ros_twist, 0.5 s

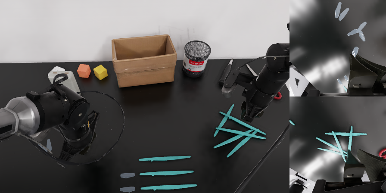R 368 -266 55, 0 0 -100, 82 -57 0, 23. L 269 190 54, 8 8 -99, 90 -44 4, 8. Camera 22 29 593, 61 0 -79, -1 -100 -1

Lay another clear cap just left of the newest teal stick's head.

right_twist: {linear: {x: -0.001, y: -0.002, z: -0.045}, angular: {x: 0.00, y: 0.00, z: 0.00}}
right_gripper: {position: 0.023}
left_twist: {linear: {x: -0.013, y: -0.132, z: -0.011}, angular: {x: -0.21, y: 0.06, z: 0.32}}
left_gripper: {position: 0.000}
